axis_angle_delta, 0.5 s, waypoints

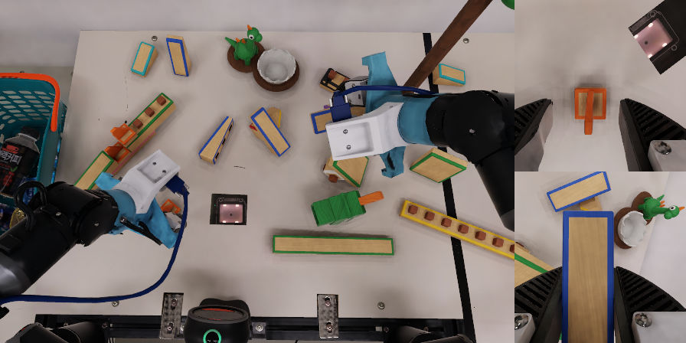R 362 -152 176, 43 35 -83, 80 28 53, 31. L 234 154 41, 21 -17 -96, -63 -78 0, 56. Camera 117 -22 690, 28 1 -96, 1 -100 0

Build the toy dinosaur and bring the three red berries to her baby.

right position: 0.0 0.0 0.0; gripper: 0.0
left position: 0.1 -0.4 -2.1; rotation: 0.18 0.95 -0.25 0.9; gripper: 5.7
